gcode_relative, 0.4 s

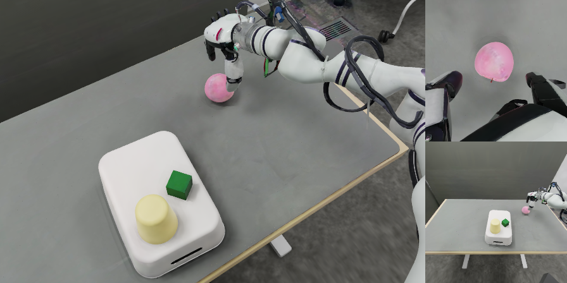R 499 -265 101, 0 0 -100, 88 -48 0, 88, tips 34 12 149, 36 128 157, 9 71 89, -3 72 83, -28 76 80. Camera 142 237 751, 32 -42 -85, -79 -61 0

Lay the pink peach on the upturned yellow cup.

G91 G1 X-0.3 Y1.6 Z-27.9 A0.2 B0.4 C-0.6 S94.6
